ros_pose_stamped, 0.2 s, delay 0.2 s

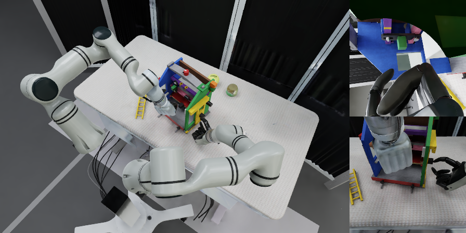R 406 -117 74, 82 57 0, 0 0 -100, 30, tips -17 96 111, -32 121 134, -29 87 77, -41 86 60, -60 81 54. L 380 69 159, 68 69 -25, -17 -18 -97, 51, tips 20 88 120, 43 129 141, 36 84 80, 48 85 63, 64 81 53. Camera -136 -338 976, 46 31 -83, 57 -82 0
right_pose: {position: {x: 0.4061, y: -0.1170, z: 0.0745}, orientation: {x: -0.627, y: 0.328, z: -0.327, w: 0.627}}
right_gripper: {position: 0.0295}
right_thumb: {thumb_x: -0.0166, thumb_y: 0.0958, thumb_z: 0.1110}
right_index: {index_x: -0.0325, index_y: 0.1214, index_z: 0.1342}
right_middle: {middle_x: -0.0286, middle_y: 0.0868, middle_z: 0.0774}
right_ring: {ring_x: -0.0409, ring_y: 0.0862, ring_z: 0.0600}
right_little: {little_x: -0.0598, little_y: 0.0808, little_z: 0.0542}
left_pose: {position: {x: 0.3800, y: 0.0686, z: 0.1592}, orientation: {x: -0.732, y: 0.296, z: -0.235, w: 0.567}}
left_gripper: {position: 0.0505}
left_thumb: {thumb_x: 0.0197, thumb_y: 0.0883, thumb_z: 0.1198}
left_index: {index_x: 0.0425, index_y: 0.1288, index_z: 0.1408}
left_middle: {middle_x: 0.0356, middle_y: 0.0845, middle_z: 0.0805}
left_ring: {ring_x: 0.0485, ring_y: 0.0852, ring_z: 0.0632}
left_little: {little_x: 0.0640, little_y: 0.0808, little_z: 0.0530}

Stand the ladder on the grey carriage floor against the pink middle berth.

right_gripper: {position: 0.0355}
right_thumb: {thumb_x: -0.0165, thumb_y: 0.0960, thumb_z: 0.1108}
right_index: {index_x: -0.0325, index_y: 0.1210, index_z: 0.1341}
right_middle: {middle_x: -0.0286, middle_y: 0.0868, middle_z: 0.0773}
left_pose: {position: {x: 0.3558, y: 0.0916, z: 0.1410}, orientation: {x: -0.827, y: 0.212, z: -0.215, w: 0.474}}
left_gripper: {position: 0.0579}
left_thumb: {thumb_x: 0.0195, thumb_y: 0.0887, thumb_z: 0.1194}
left_index: {index_x: 0.0425, index_y: 0.1281, index_z: 0.1407}
left_little: {little_x: 0.0641, little_y: 0.0808, little_z: 0.0531}
